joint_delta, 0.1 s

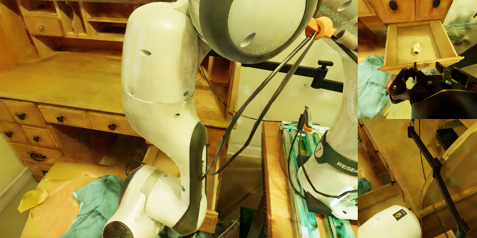R joints 20 58 2 -113 -59 132 -7, 419 42 -161, -5 -69 -73, -100 8 -1, 63. Camera 282 418 509, 20 -77 -61, -97 -25 0

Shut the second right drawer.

R546560509569508447498499
